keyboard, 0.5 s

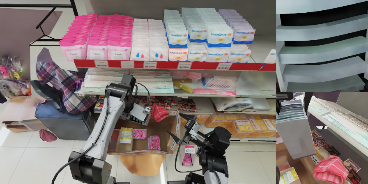R 186 593 299, -75 9 66, 60 -32 73, 98. L -21 611 367, 18 95 24, -42 30 -86, 65. Camera 1268, 2 77 63, 100 -2 0

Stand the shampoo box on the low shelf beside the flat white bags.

R> a36 f2 i7 q7 l1 L> d1 r1 w2 x41
